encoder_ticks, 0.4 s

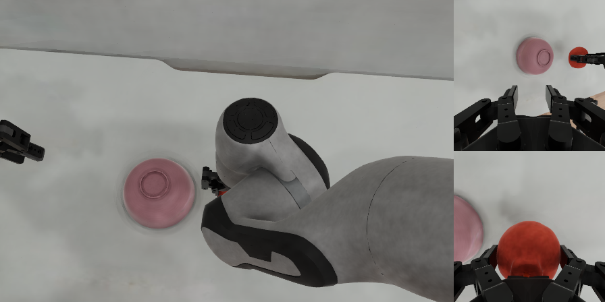R joints -24 11 54 -147 -15 152 -2, 376 -10 89, -2 1 -100, -1 -100 -1, 75. L joints 29 -20 -1 -144 -28 107 -4, 362 327 276, 0 -50 -87, -1 -87 50, 38. Camera 146 -3 951, 34 3 -94, 8 -100 0
1770,2167,2664,373,1873,3779,2030,75,2376,1820,2039,408,1733,3265,1998,38

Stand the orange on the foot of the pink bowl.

1819,2139,2728,481,1920,3653,2089,35,2376,1820,2039,408,1733,3265,1998,39
